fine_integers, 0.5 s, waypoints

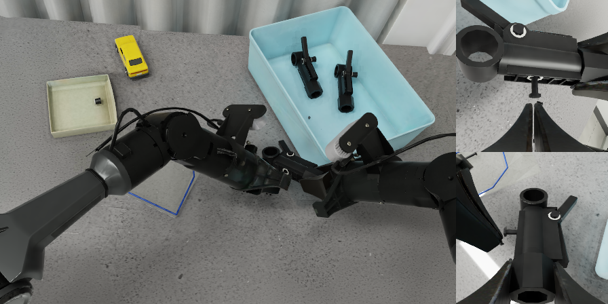R 300 -211 129, 39 52 -76, 68 -72 -15, 30. L 299 -141 112, 2 -74 -67, -49 -59 64, 0. Camera 0 -3 714, 50 -10 -86, -2 -99 11
30026,-21068,12872,-24748,-9057,-8208,2987,29885,-14096,11181,22511,-5852,2827,0

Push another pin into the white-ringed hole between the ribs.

30001,-21065,12831,-24749,-9051,-8192,0,30326,-14415,11449,22533,-5942,3001,0
